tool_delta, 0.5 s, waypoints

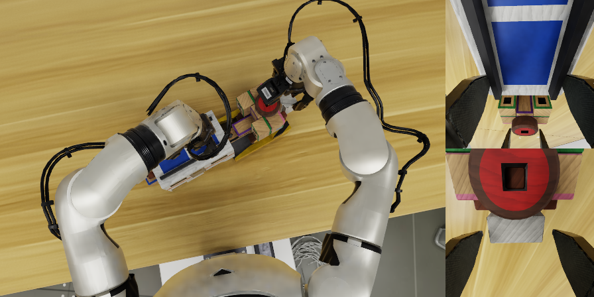R 132 727 263, -1 100 1, -50 -2 87, 67. L -32 722 170, 21 97 12, -48 0 88, 64. Camera 894, 0 98 20, 100 0 0

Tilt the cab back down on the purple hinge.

R499498518501500501499 L500500501501500499459
